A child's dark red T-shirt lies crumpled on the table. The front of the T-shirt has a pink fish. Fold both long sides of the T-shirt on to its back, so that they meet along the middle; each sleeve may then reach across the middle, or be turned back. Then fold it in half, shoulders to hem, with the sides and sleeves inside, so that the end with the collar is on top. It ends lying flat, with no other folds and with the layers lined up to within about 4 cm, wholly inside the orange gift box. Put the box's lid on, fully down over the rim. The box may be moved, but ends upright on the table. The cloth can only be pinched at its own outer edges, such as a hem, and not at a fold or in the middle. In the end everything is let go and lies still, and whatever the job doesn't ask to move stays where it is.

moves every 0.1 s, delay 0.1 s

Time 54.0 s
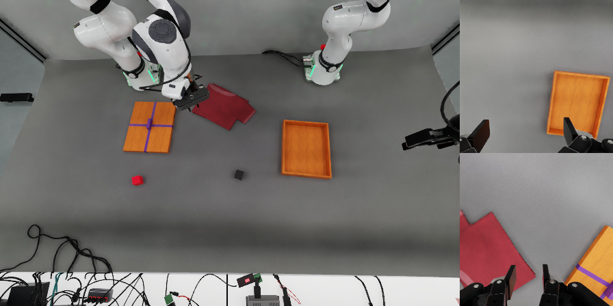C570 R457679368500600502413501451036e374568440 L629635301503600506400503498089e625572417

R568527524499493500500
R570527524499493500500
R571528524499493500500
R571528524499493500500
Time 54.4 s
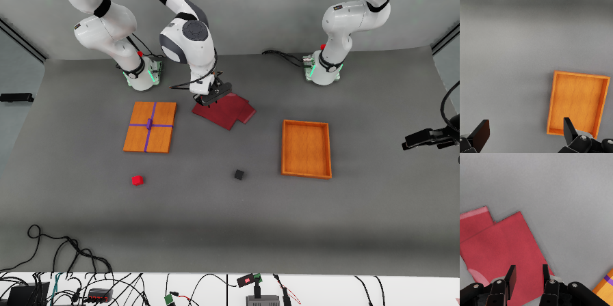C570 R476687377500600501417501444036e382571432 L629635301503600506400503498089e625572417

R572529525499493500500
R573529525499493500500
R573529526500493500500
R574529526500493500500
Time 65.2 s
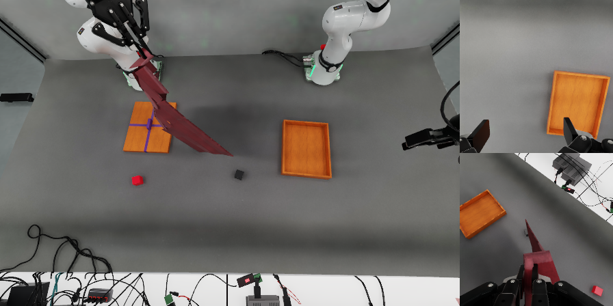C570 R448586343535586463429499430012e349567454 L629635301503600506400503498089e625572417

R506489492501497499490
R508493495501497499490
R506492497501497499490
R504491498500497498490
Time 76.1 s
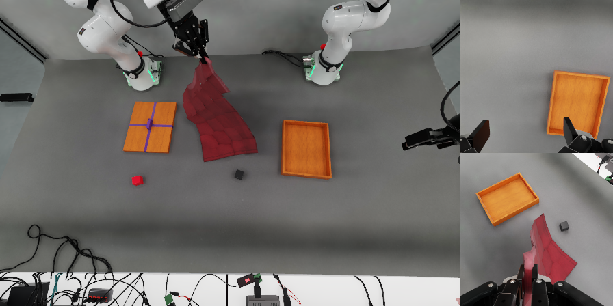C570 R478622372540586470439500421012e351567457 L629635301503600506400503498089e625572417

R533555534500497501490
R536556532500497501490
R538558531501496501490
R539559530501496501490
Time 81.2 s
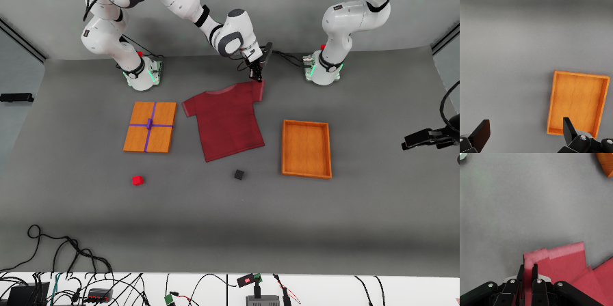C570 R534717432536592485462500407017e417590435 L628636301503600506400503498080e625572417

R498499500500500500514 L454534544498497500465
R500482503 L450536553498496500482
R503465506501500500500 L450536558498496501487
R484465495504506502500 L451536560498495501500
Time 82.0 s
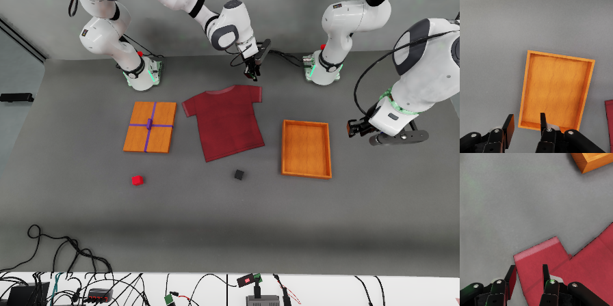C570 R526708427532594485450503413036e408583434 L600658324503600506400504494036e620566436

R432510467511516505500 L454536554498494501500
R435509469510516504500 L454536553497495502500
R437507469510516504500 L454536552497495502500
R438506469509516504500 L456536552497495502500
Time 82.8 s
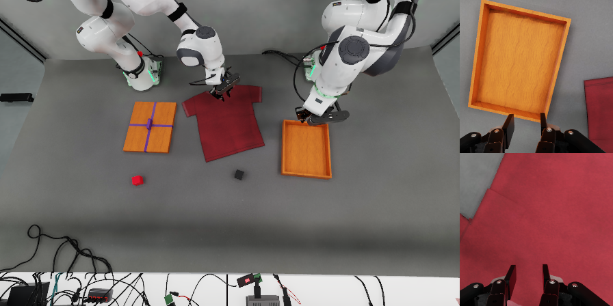C570 R485715403514599492420507440036e391574431 L570682351503600504401503487036e616565448

R440504467507517505500 L458534549498495502500
R441504466506517505500 L458534548498495501500
R441504464505517505500 L457535547498494501500
R444507465505516505500 L455538546499494502500
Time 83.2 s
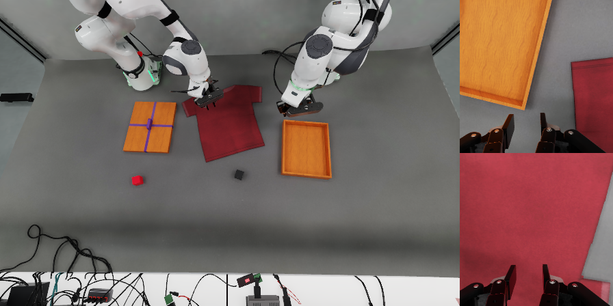C570 R465719392506600496409503458036e385572430 L556692366502600502401503484036e614565449

R446510467505516505500 L453540546499494502500
R464520477504511503500 L452542545500495502500
R481529487503507501500 L452543544501495502500
R497532496502503499500 L453544543500496501500
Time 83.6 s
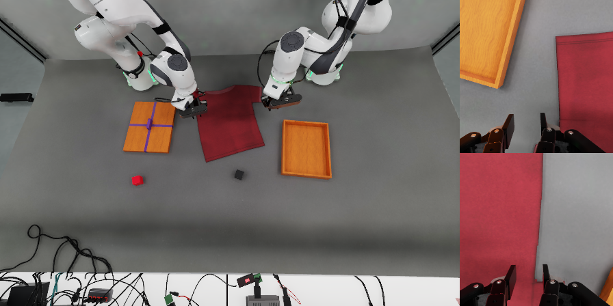C570 R448722382498600499404498472036e382572428 L542702380501600500402501479036e610566446

R508535499 L453544541500496501500
R511532499 L455546540500496501500
R512528498 L455546538501496501500
R513520496 L466547526502497501500
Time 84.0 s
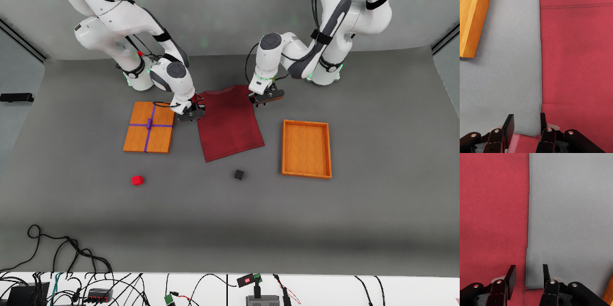C570 R445730382498600500403498474036e384574424 L529714393501600498403501476036e605568436

R513513495 L476548515502498501500
R514508494 L487544504
R514506494 L494539499
R514505493 L496530498
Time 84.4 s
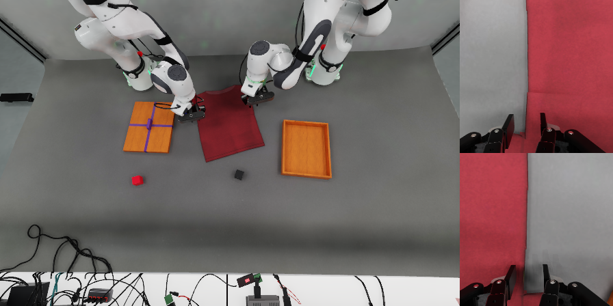C570 R445733383498600501403498474036e386576422 L523727398501600499403500475036e598574423

R514506493 L496523498
R512506495 L496513499
R508506497 L496507499
R504505498 L496503499
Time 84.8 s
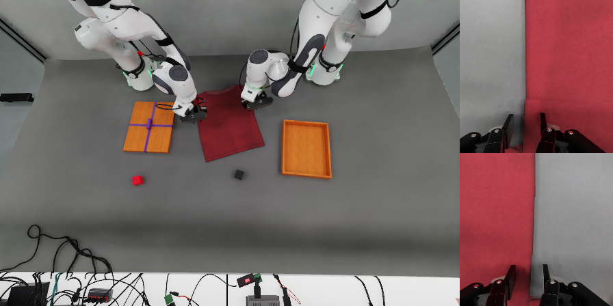C570 R447733381500600500403500474036e387576421 L523733398501600501403501474036e594578417

R501502499 L497501499
L498502499
R499498500 L499502499
R498498500 L499502499
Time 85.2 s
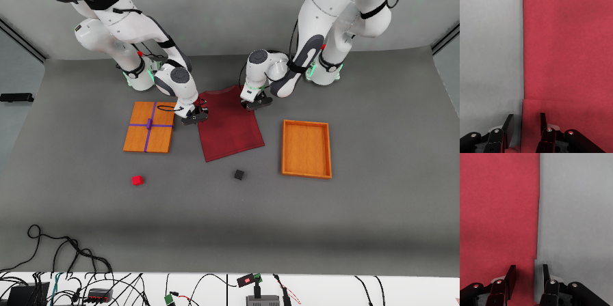C570 R449734381500600500403500474036e389578419 L522733398500600500403501474036e594578417

R498498500 L499502500
R498498500
R498498500
R499498500
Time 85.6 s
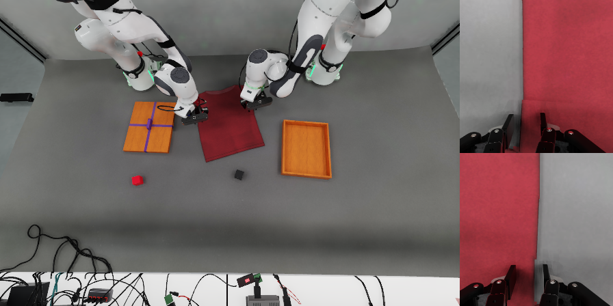C570 R449734381500600500403500474036e389578419 L522734398500600500403500474036e594578417

R499498500
R499498500
R499498500
R498498500
R498498500
R499498501
R499498501
R498499500
R498499500
R499499501
R498499501
R499498501
R498499501
R498499501
R498499501
R498499501
R498499501
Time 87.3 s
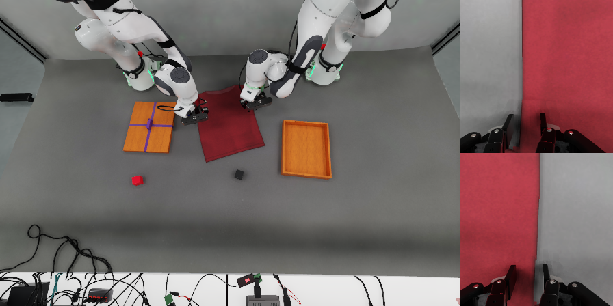C570 R448734381500600500403500474036e388577419 L522734398500600500403500474036e593578417

hold
hold
hold
hold
hold
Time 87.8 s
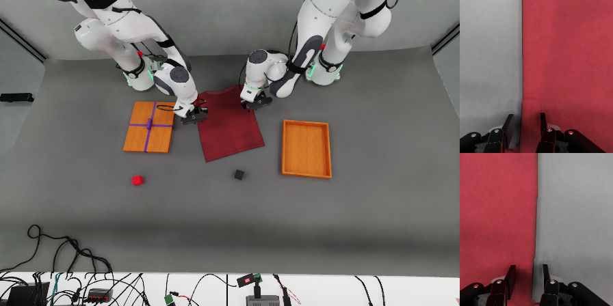C570 R448734381500600500403500474036e388577420 L522734398500600500403500474036e593578417

hold
R501500500500500500464 L500500500500500500464
R501500500500500500464 L500500500500500500464
R501500500500500500465 L500500500500500500465
R501500500500500500482 L500500500500500500483
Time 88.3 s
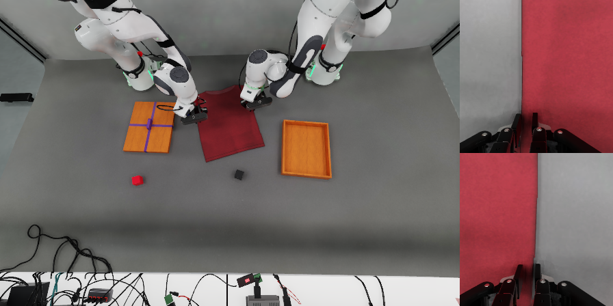C570 R448734381500600500403500474016e388577420 L522734398500600500403500474015e593578417

R501500500500500500488 L500500500501500500488
R501500500500500500488 L500500500501500500488
R501500500500500500488 L500500500501500500488
hold
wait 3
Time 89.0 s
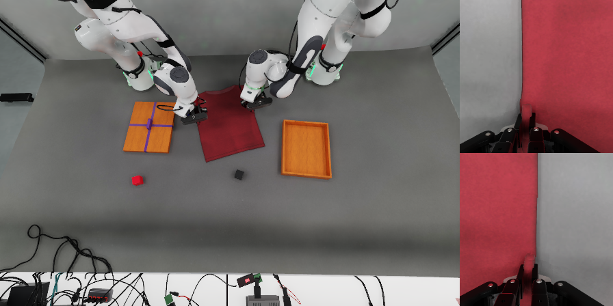C570 R448734381500600500403500474012e388577420 L522734398500600500404500473012e593579416

hold
hold
hold
hold
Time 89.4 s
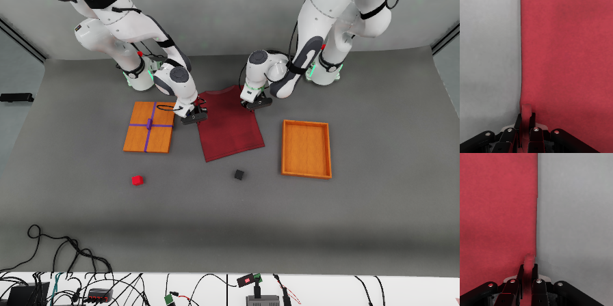C570 R448734381500600500403500474012e388577420 L522734398500600500403500474012e594579416

L499483500500500498490
L496467499501500497490
L488452495500500496490
L481441490499500496490
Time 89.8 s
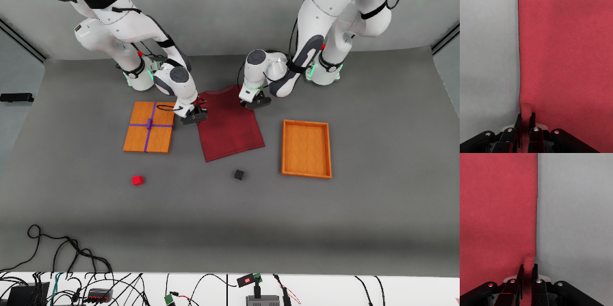C570 R448734381500600500403500474012e388577420 L520731399502600504403502474012e594578417

L470442486497500496490
L460448484497500496490
L453464484498500496490
L447479485500499496490
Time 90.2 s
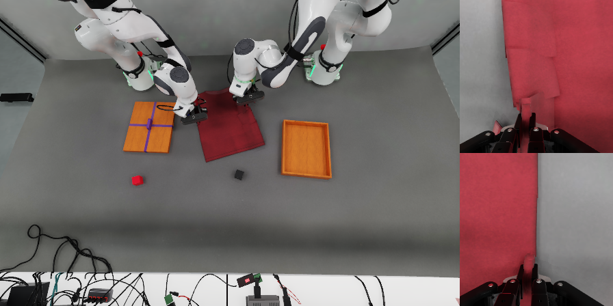C570 R448734381500600500403500474012e388577420 L511716395506600503403506475012e596576421

L446497487501498496490
L447513487501498496490
L463518488500498496490
L478518489499498497490
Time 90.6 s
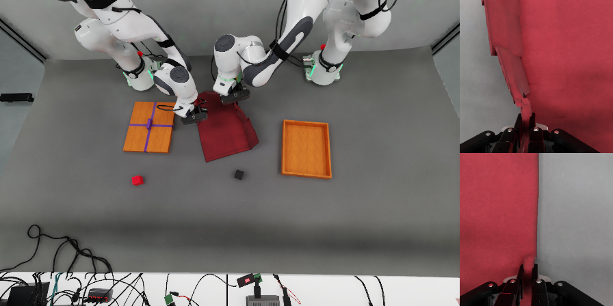C570 R448734381500600500403500474012e388577420 L497711392508600505403509476012e590580417

L491511490497498497490
L498504490496498498490
L500499491494499498490
L501497492494499498490
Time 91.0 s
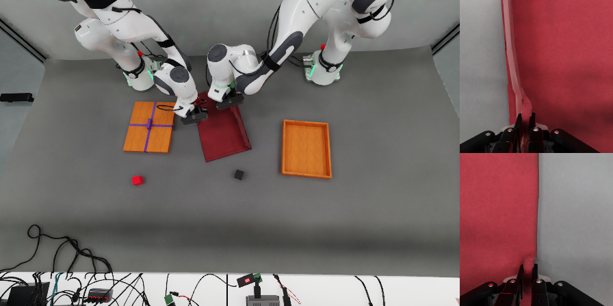C570 R448734381500600500403500474012e388577420 L493715391509599508404510475012e586585412

L501497495495499498490
L501498497497499499490
L502498498
L503498498
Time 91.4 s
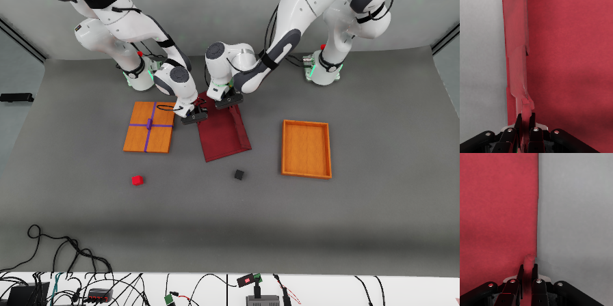C570 R448734381500600500403500474012e388577420 L492715390510599504404511474012e585585412

L503498498
L503498499
L502498500
L502499501
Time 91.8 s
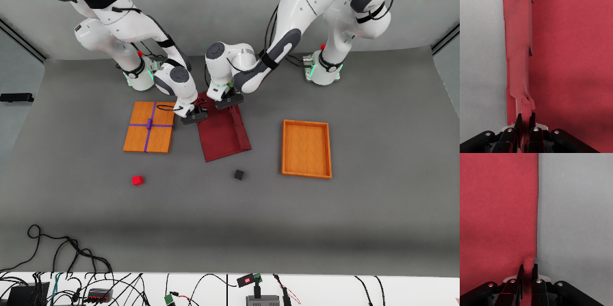C570 R448734381500600500403500474012e388577420 L492715390510599503404511473012e585585412

L502500501
L502501502
L502501502
L502501502
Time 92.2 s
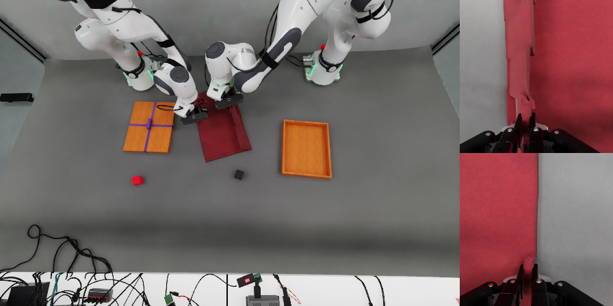C570 R448734381500600500403500474012e388577420 L492714390510599503404511473012e585585413

hold
hold
hold
hold
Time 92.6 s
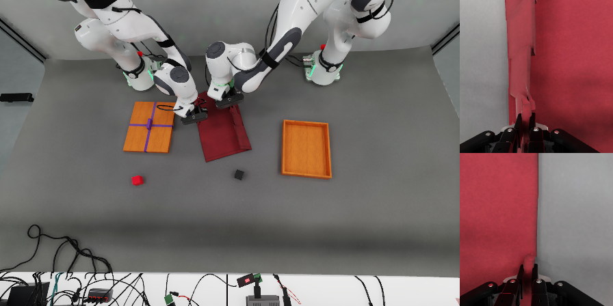C570 R448734381500600500403500474012e388577420 L493714390511599503404511474012e585585413

hold
L499500500500500500533
L499500500500500500533
L499500500500500500533
L499500500500500500520
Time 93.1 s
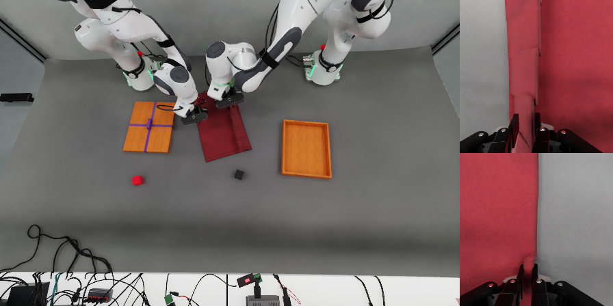C570 R448734381500600500403500474012e388577420 L493714390511599503404511474030e585585413

L499500500500500500508
hold
hold
hold
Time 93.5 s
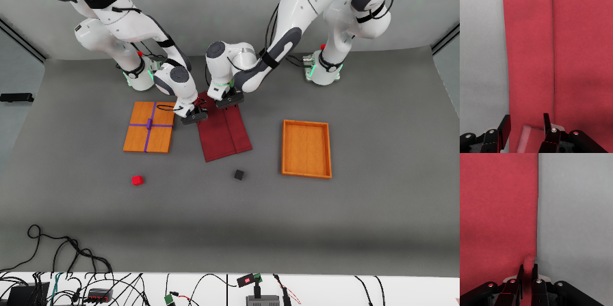C570 R448734381500600500403500474012e388577420 L493714390511599503404511474044e585585413

hold
hold
hold
hold
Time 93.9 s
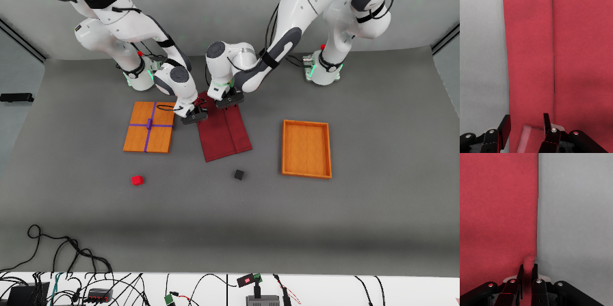C570 R448734381500600500403500474012e388577420 L493714390511599503404511474044e585585413

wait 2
L501482499
L503464498
L524462489500502501500
L546465482501504501500
L567478476502506501500
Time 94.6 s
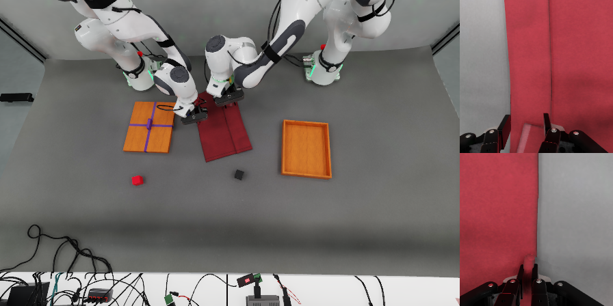C570 R448734381500600500403500474012e388577420 L494707387509600501404509475044e588582415

L580491474503506501500
R502486500499500503490 L582499474503506502500
R503471500499500506490 L580502476502506503500
R511457502498500508490 L577501477501506503500
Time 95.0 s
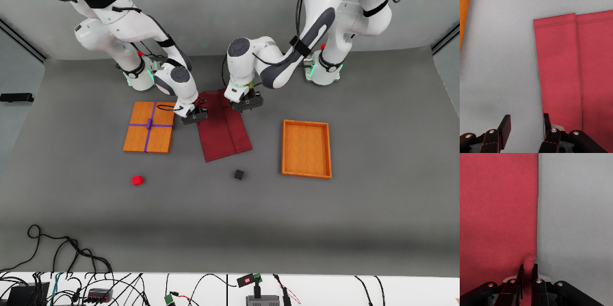C570 R448733381498600501403498474012e388577421 L515704377510600502402510481044e599574422

R518446504496500509490 L575500477501506504500
R528446507495500509490 L574498476500506504500
R534451510495499509490 L574497474500505504500
R541464512496499509490 L574497473500505504500
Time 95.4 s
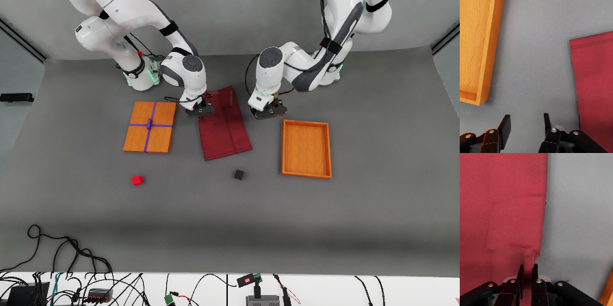C570 R454720383488599498404488475012e387574427 L537705368508600502401509488044e607569429

R545476512497500509490 L572497473500506504500
R549492511498500510490 L571498473499506504500
R552505511499500510490 L570498473499506504500
R551519509500500509490 L569499473499506505500
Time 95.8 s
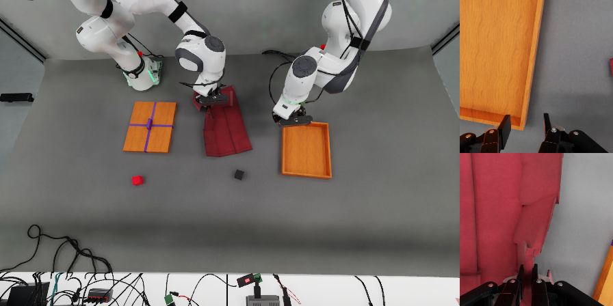C570 R467710387478597493406477475012e391575429 L560705359507600502400507494044e611567434

R548527508500500508490 L569499473500506505500
R533525503501500506490 L568499472500506505500
R520518500501500504490 L568499472500505505500
R509510497 L566499471499505505500
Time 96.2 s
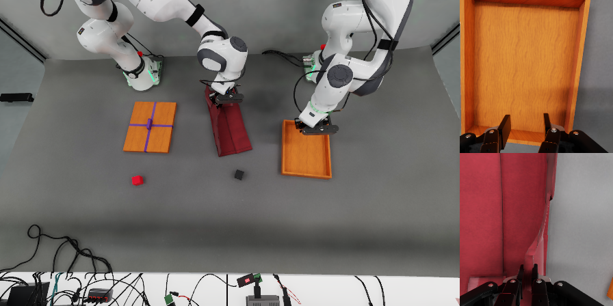C570 R479715391471595491408470476012e402582425 L582705349505600502400505501044e615566435

R504503496 L566499471499506505500
R501500497 L562506473499506505500
R501500497 L558513473500505505500
R500501498 L540528478500504504500
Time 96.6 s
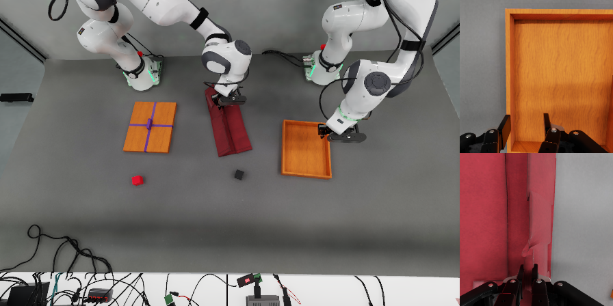C570 R480716390470595492408469476012e405585423 L604705341504600500400504507044e619567433

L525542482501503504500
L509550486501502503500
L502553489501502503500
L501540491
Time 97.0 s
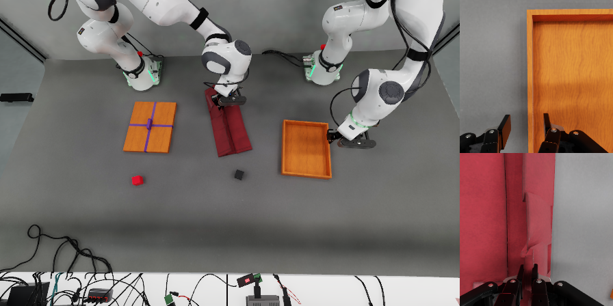C570 R480716390470595492408468477012e405585423 L613713338501600500400501509044e622568426

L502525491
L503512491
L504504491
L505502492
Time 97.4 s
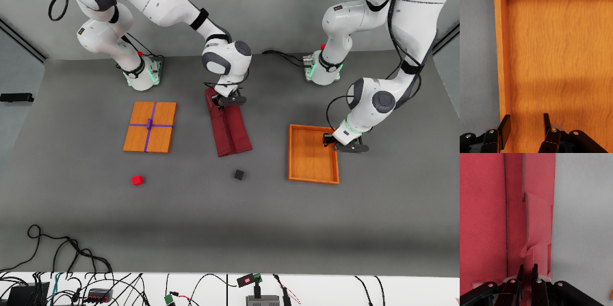C570 R480717390469595492408468476012e405585423 L612721338499600501400499510044e623571419

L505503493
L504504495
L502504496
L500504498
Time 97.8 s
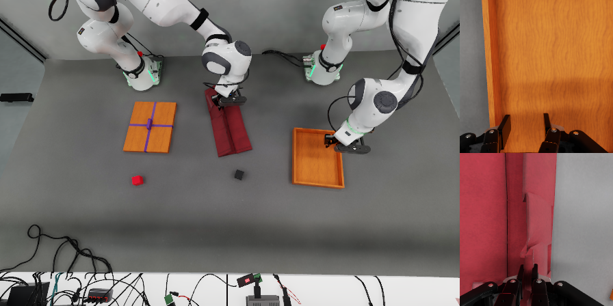C570 R480717389469595492408468475012e405585423 L613721336500600500401500510044e623571419

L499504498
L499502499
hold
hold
